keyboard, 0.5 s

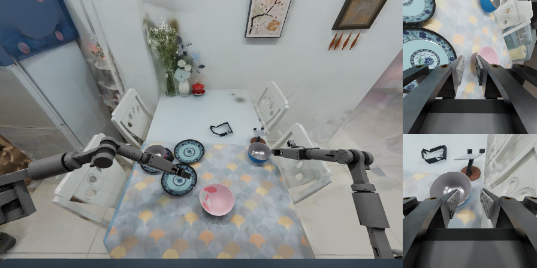R 382 633 530, -16 72 67, 99 8 15, 38. L -72 606 376, 68 73 10, 67 -56 -49, 20. Base. Camera 743, 0 69 72, 100 1 0

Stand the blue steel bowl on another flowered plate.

R> f14 w26 z2 L> z2 B 0 0 -0.1
